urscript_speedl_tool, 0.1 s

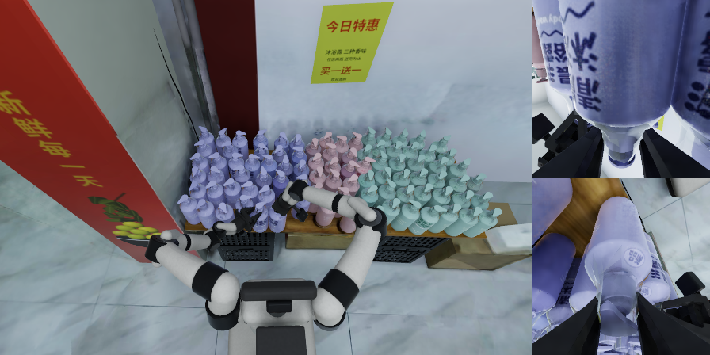R 51 1113 545, -28 95 17, -55 -1 -84, 32. L -39 1130 540, 74 15 65, -66 1 75, 32. Camera 1308, 0 85 53, 100 0 0

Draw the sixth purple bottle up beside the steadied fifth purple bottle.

speedl(in_tool([0.007, 0.003, 0.008, 0.00, 0.00, 0.00]), a=5) # right
rq_move(195) # right
speedl(in_tool([0.000, 0.000, 0.000, -0.02, -0.01, -0.03]), a=5) # left
rq_move(193) # left
